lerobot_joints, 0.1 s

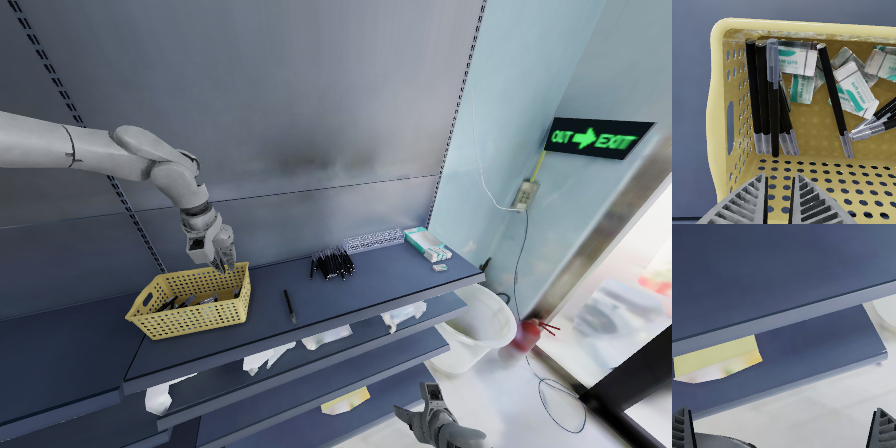R joints -86 0 -1 -113 0 -47 -1, 331 -227 -267, 49 -1 -87, 1 -100 1, 119. L joints -86 60 149 -95 18 -43 -50, 545 374 146, 21 5 -98, -28 96 -1, 16. Base. Camera 58 27 593, 86 0 -50, 0 -100 0
{"right_j1.pos": -86.3, "right_j2.pos": -0.1, "right_j3.pos": -0.7, "right_j4.pos": -112.8, "right_j5.pos": -0.4, "right_j6.pos": -47.0, "right_j7.pos": -0.7, "right_grip.pos": 99, "left_j1.pos": -85.8, "left_j2.pos": 60.5, "left_j3.pos": 149.4, "left_j4.pos": -94.8, "left_j5.pos": 17.6, "left_j6.pos": -42.8, "left_j7.pos": -49.7, "left_grip.pos": 14, "forward.pos": 0.0, "left.pos": 0.0, "turn_left.pos": 0.0}

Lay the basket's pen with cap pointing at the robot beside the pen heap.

{"right_j1.pos": -86.3, "right_j2.pos": -0.1, "right_j3.pos": -0.7, "right_j4.pos": -112.8, "right_j5.pos": -0.4, "right_j6.pos": -47.0, "right_j7.pos": -0.7, "right_grip.pos": 99, "left_j1.pos": -83.0, "left_j2.pos": 61.0, "left_j3.pos": 149.1, "left_j4.pos": -91.1, "left_j5.pos": 19.1, "left_j6.pos": -44.5, "left_j7.pos": -43.2, "left_grip.pos": 13, "forward.pos": 0.1, "left.pos": -0.1, "turn_left.pos": 0.0}
